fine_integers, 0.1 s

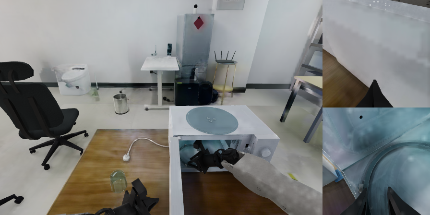R 720 -93 67, 47 67 -57, 81 -59 -3, 26. L 451 77 184, 56 -76 -34, -80 -59 -1, 0. Base. Camera 148 60 692, 88 -1 -48, -1 -100 0
71996,-9281,6743,-21951,-10940,-11178,2636,45074,7701,18431,19771,-10028,13984,0,0,0,0

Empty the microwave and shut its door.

72307,-9858,7234,-21728,-11245,-11147,2772,45102,7715,18437,19781,-10017,13987,0,0,0,0
